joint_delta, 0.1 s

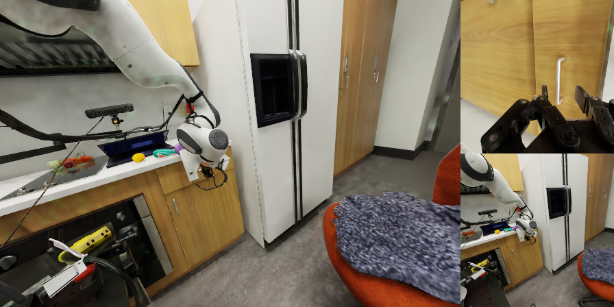R joints 6 37 5 -114 92 133 -54, 596 259 72, 21 81 -54, 16 52 84, 43. Camera 252 -374 355, 62 72 -31, 71 -69 -16

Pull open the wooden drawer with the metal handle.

R494519508522522490481501
